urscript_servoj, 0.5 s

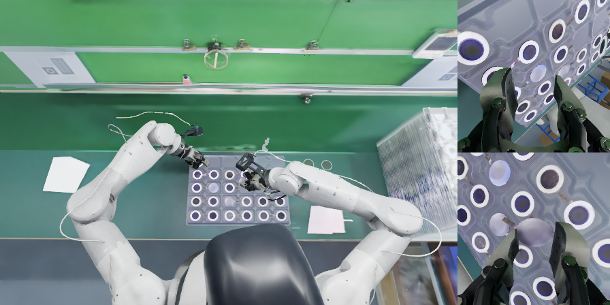R joints 2 -40 -14 -115 13 11 43, 391 -31 83, 20 59 -78, 76 -60 -26, 35. L joints 8 -48 4 -73 -38 0 -70, 464 137 90, -12 -58 -80, -26 -76 59, 43. Camera 70 37 1108, 40 0 -92, 0 -100 0
servoj([0.0318, -0.6964, -0.2516, -2.0008, 0.2289, 0.1897, 0.7478]) # right
rq_move(183) # right
servoj([0.1440, -0.8377, 0.0699, -1.2828, -0.6624, 0.0065, -1.2173]) # left
rq_move(168) # left

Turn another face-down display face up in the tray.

servoj([-0.1325, -0.5666, -0.1914, -1.9570, 0.0886, -0.2158, 0.4632]) # right
rq_move(203) # right
servoj([0.3061, -0.7373, -0.0179, -1.3518, -0.9190, -0.0707, -1.1389]) # left
rq_move(170) # left
